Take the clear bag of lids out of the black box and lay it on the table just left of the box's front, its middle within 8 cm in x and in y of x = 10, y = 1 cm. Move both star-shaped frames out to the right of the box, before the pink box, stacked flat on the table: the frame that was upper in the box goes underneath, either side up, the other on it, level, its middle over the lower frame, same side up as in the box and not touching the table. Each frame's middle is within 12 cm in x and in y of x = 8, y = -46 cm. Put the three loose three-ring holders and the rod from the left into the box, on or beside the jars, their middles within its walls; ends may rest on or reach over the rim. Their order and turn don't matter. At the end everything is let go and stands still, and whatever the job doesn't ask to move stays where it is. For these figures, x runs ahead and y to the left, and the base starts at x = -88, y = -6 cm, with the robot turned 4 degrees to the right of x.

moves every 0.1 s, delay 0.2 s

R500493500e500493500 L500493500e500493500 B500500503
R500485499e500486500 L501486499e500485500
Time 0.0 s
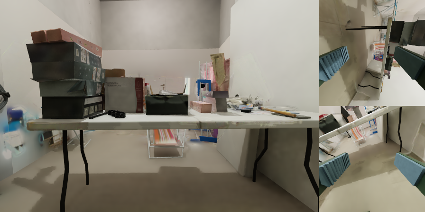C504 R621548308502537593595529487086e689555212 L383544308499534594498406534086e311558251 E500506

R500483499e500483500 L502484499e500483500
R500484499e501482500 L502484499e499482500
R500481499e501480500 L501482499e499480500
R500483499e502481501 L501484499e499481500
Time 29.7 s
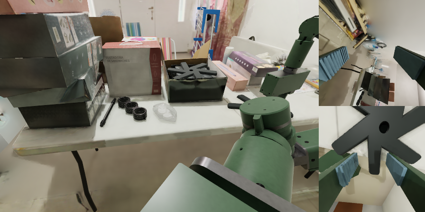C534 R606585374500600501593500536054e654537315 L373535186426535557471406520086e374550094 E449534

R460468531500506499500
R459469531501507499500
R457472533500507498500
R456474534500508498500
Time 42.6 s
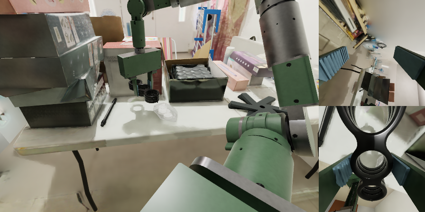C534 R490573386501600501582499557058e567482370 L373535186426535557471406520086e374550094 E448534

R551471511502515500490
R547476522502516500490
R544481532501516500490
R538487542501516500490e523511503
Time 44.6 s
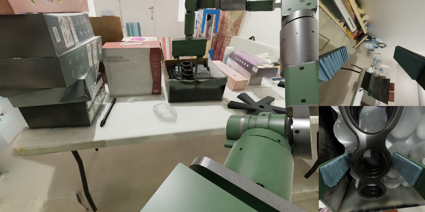C534 R536574437505600504600496493080e591494377 L373535186426535557471406520086e374550094 E448534

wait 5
R500486500
R500472500
R496466490502499500466
R493464481504499500466
R485476463508500501482
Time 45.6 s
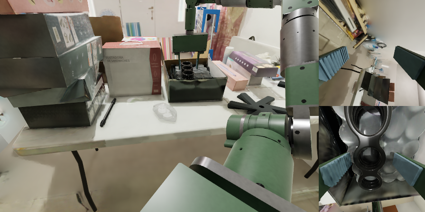C534 R536566436505600505600495493064e591491374 L373535186426535557471406520086e374550094 E448534

R479489448510499501495
R476498443512498500500
R474504444514499499500
R473507446516498499500
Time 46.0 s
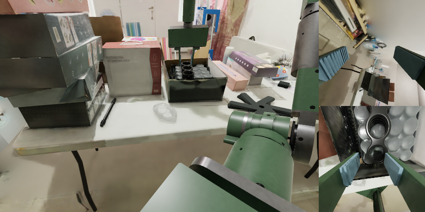C534 R528560416505598518600497492046e594483362 L373535186426535557471406520086e374550094 E448534

R471508448517498500500e484475466
R468510449517498499500e470472465
R464511451518497499500
R462514454518497499500
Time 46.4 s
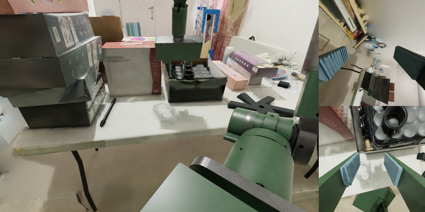C534 R517563396505592539600498493046e589474348 L373535186426535557471406520086e374550094 E448534

R459513457519498499500
R454514461519498499500
R451514464518498498500
R448514469517498498500
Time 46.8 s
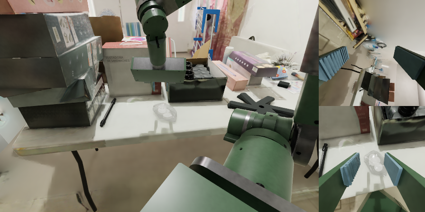C534 R496569375503576565600501494046e558463323 L373535186426535557471406520086e374550094 E448535

R446514474516498498500
R443515478515498498500
R441515481514498499500e428531484
R444516486511499499500e437532503
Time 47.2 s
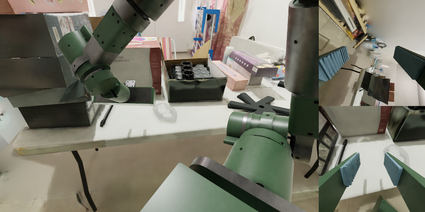C534 R476574365503560580600500496046e527466303 L373535186426535557471406520086e374550094 E448535

R446517489507499499500
R469521495504499499500
R488523498e474517518
R496513499e486509519
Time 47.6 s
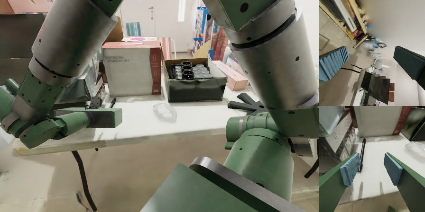C534 R453581359502548588600500498046e502479299 L373535186426535557471406520086e375550094 E448535

R499504500
hold
hold
hold
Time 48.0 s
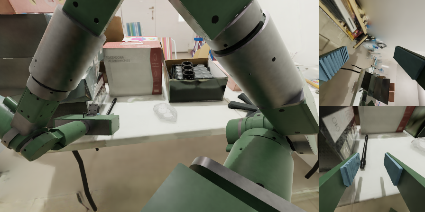C534 R451586360502547588600500498046e495483304 L373535186426535557471406520086e374550094 E448535

R495508509
R490515518
R491521517e480517532
R493523513e479520537
R497520507
R499511502
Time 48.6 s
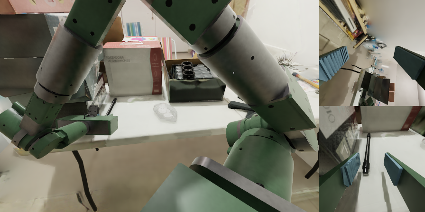C534 R448593366502547588600500498046e490488311 L373535186426535557471406520086e375550094 E448534

R500505500501500500460e494507515
R500501500501500500460e497505514
R500501500499501500471
R500500500500500500487
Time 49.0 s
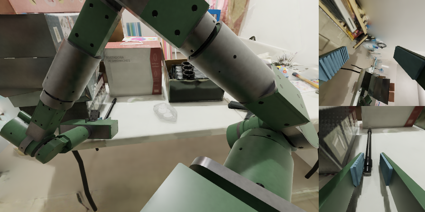C534 R447596367502546589600500498013e487491317 L373535186426535557471406520086e375550094 E448534

R500500500500500500487
R500500500500500499487
R500492499
R501484499
R505480490e511491515
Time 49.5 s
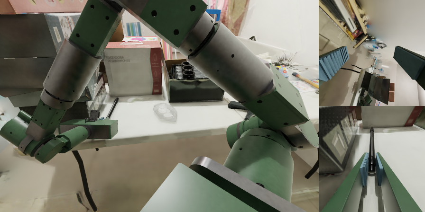C534 R447596367502546589600499498013e487491319 L373535186426535557471406520086e375550094 E448534

R509479481e511492517
R508485482
R506488488
R502494493e502499507
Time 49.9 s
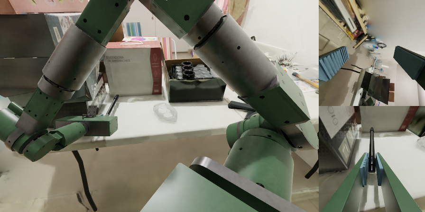C534 R449587360502547588600499499013e491488323 L373535186426535557471406520086e374550094 E448534

R500498499e499502510
hold
hold
hold
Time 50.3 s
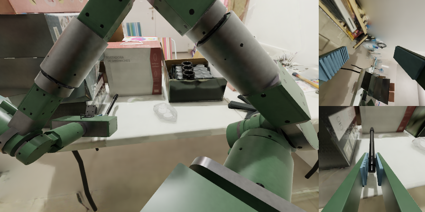C534 R450586358502547588600499498013e493487323 L373535186426535557471406520086e375550094 E448534

R512494500
R523488500
R537479503e529480515
R548473505e540475518
R552472507500499500490
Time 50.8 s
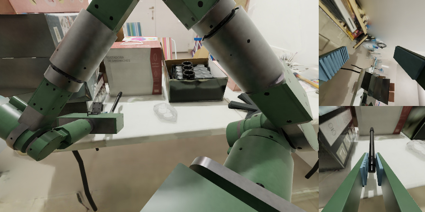C534 R458582359502547589600499498013e498483325 L373535186426535557471406520086e374550094 E448534

R553472509
R554474513
R553475515501499500490
R553477518
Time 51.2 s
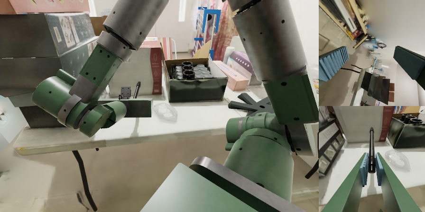C534 R480571363501546589600498499013e518472331 L373535186426535557471406520086e374550094 E448534

R553478522500499500490
R552481526
R550484530500500500490e579500517
R549488534e582508518
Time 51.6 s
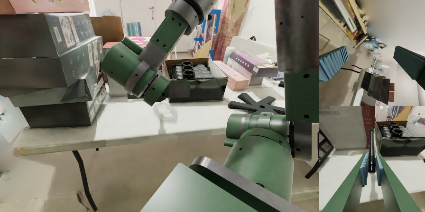C534 R503562370500546589600497501013e546466338 L373535186426535557471406520086e374550094 E448534

R548490536501499500490
R546493539
R544496542
R542500544500500501490
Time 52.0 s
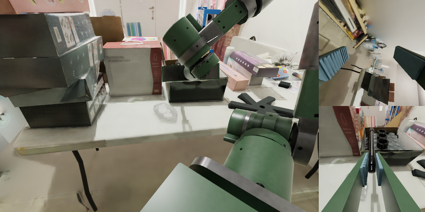C534 R524557386500545589600495503013e582472347 L373535186426535557471406520086e374550094 E448534

R542502544
R540507545
R538510547499500501490
R531519541e551575503
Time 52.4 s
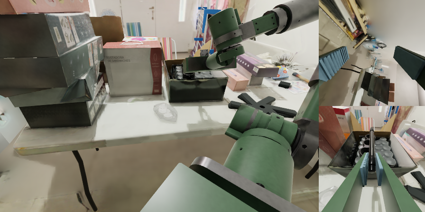C534 R543557404500544590600494503013e617496356 L373535186426535557471406520086e374550094 E448534

R525524534e535562498
R513527518
R503525504
R500518501
